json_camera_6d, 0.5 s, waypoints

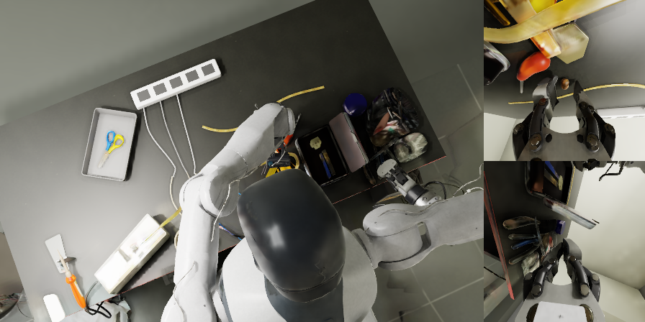R 402 14 1725, -61 -63 48, -32 -37 -87, 0. L 78 -97 1835, -2 2 100, -99 11 -2, 27. Camera 1800, 0 -19 -98
{"right": {"position": [0.402, 0.014, 1.725], "rotation": [-0.727, 0.686, -0.024, -0.318, -0.367, -0.874], "gripper": 0.000}, "left": {"position": [0.078, -0.097, 1.835], "rotation": [0.108, 0.994, -0.016, -0.994, 0.108, -0.018], "gripper": 0.027}}

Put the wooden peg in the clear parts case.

{"right": {"position": [0.402, 0.014, 1.725], "rotation": [-0.728, 0.685, -0.024, -0.316, -0.366, -0.875], "gripper": 0.000}, "left": {"position": [0.080, -0.095, 1.838], "rotation": [0.101, 0.995, -0.018, -0.995, 0.101, -0.016], "gripper": 0.000}}
